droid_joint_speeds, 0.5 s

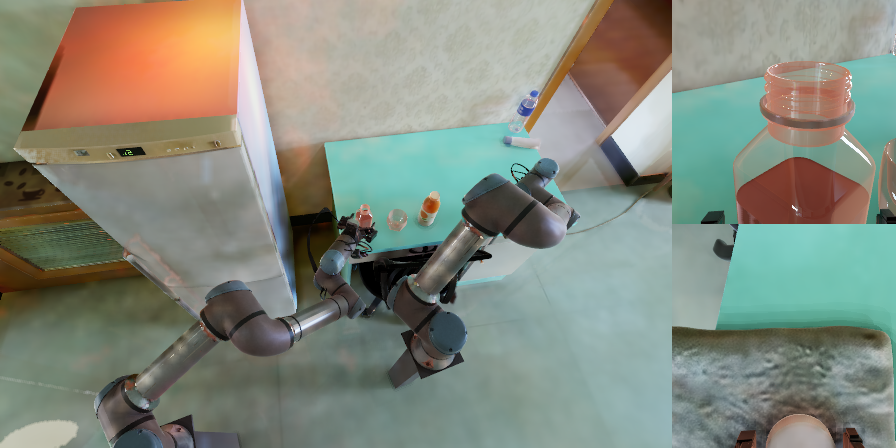R joints 22 -55 92 -127 -90 -338, 369 -1007 24, 0 1 -100, 100 1 0, 53. L joints 18 -19 56 -191 -68 -190, 530 -407 71, 62 -67 -41, -74 -68 0, 87. Camera -138 -43 1331, 47 -17 -86, -35 -94 0

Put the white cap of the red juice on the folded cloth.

[0.00, -0.07, -0.04, 0.11, 0.00, 0.00, 0.30, -0.03, -0.16, 0.24, -0.08, 0.02, -0.01, 0.00]
